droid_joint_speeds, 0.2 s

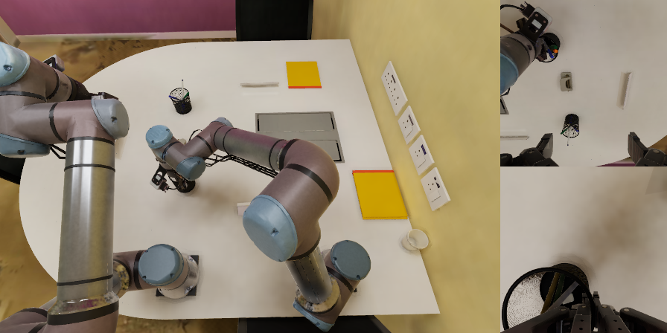R joints 138 -65 93 -117 -90 -61, 322 272 102, -1 -1 -100, -94 -34 1, 6. L joints 95 -118 102 -102 -93 6, 380 429 476, 49 -1 -87, 3 100 0, 87. Camera -160 11 1043, 51 0 -86, -2 -100 -1

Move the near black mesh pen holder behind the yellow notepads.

[0.00, -0.05, -0.07, 0.12, 0.00, 0.00, 1.00, 0.00, 0.00, 0.00, 0.00, 0.00, 0.00, 0.01]
